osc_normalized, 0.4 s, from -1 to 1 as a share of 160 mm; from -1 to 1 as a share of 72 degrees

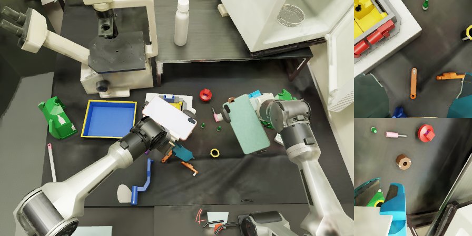R 354 -307 173, 56 -6 -83, 80 30 52, 18. L 294 -56 62, 26 -28 -92, -72 -70 1, 22. Camera -2 10 846, 45 -10 -89, -12 -99 5

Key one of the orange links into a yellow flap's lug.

[-0.003, 0.003, 0.002, 0.003, -0.002, -0.006, 0.72, -0.003, 0.008, -0.012, 0.004, 0.002, -0.013, 0.67]
